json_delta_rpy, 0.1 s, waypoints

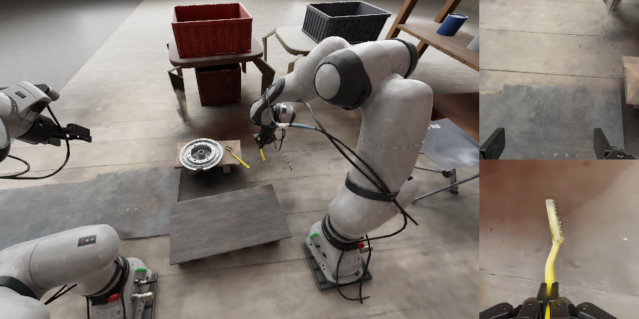R 522 -245 51, 0 20 -98, -3 -98 -20, 8. L 347 439 395, 49 -2 -87, -2 -100 1, 89. Camera -159 3 821, 62 -11 -78, -18 -98 0

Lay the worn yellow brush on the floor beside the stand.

{"right": {"position": {"x": 48.4, "y": -23.2, "z": -1.7}, "rotation": {"roll": 0.3, "pitch": -0.3, "yaw": -0.1}, "grip": 0.00}}
